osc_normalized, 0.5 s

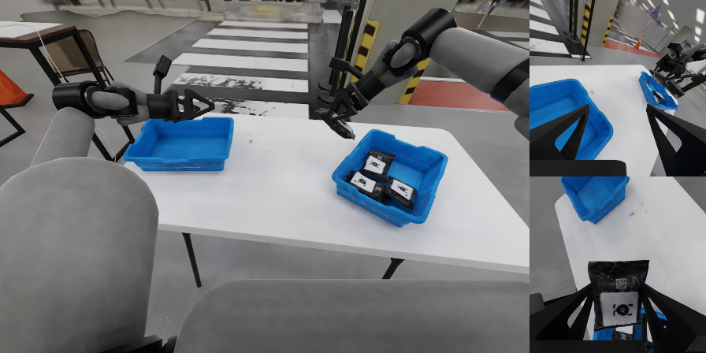R 589 -128 196, 7 61 -79, 82 -49 -30, 70. L 590 222 218, 54 -78 -32, -63 -62 46, 89. Base. Camera 63 59 501, 70 0 -72, 0 -100 1

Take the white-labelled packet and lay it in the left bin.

[0.035, 0.369, 0.161, 0.321, -0.013, 0.012, -0.31, -0.033, -0.142, 0.020, -0.199, -0.090, -0.115, -0.98, 0.000, 0.000, 0.000]
